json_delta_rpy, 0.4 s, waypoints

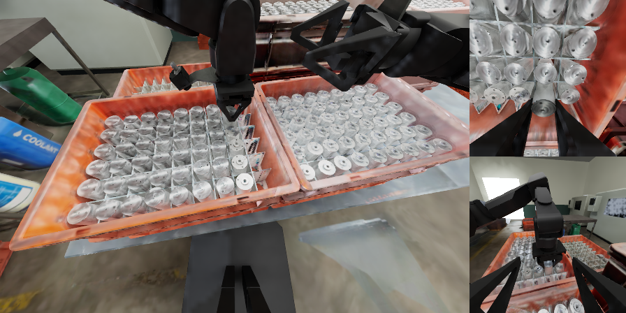R 462 -82 356, 2 100 0, 100 -2 0, 83. L 469 33 221, 2 4 -100, 98 19 3, 34. Base. Camera 218 25 444, 50 0 -87, 0 -100 0

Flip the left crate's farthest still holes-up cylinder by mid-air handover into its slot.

{"right": {"position": {"x": -0.1, "y": 0.0, "z": -0.1}, "grip": 0.84}, "left": {"position": {"x": 0.5, "y": -0.6, "z": -5.2}, "rotation": {"roll": -0.4, "pitch": 0.2, "yaw": -0.2}, "grip": 0.18}}
